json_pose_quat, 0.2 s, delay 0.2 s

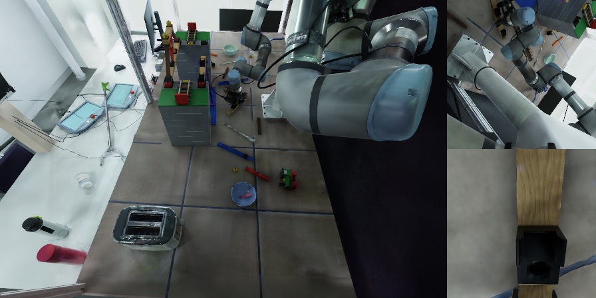R 314 -5 24, -16 -30 -94, 88 -48 1, 31. L 84 391 776, -1 -78 -62, 57 -51 64, 38. Camera 384 1118 1019, 2 -57 -82, -100 -5 1
{"right": {"position": [0.314, -0.005, 0.024], "rotation": [0.092, 0.849, 0.500, -0.146], "gripper": 0.031}, "left": {"position": [0.084, 0.391, 0.776], "rotation": [0.414, 0.859, 0.268, -0.137], "gripper": 0.038}}

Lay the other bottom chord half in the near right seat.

{"right": {"position": [0.315, -0.005, 0.053], "gripper": 0.000}}
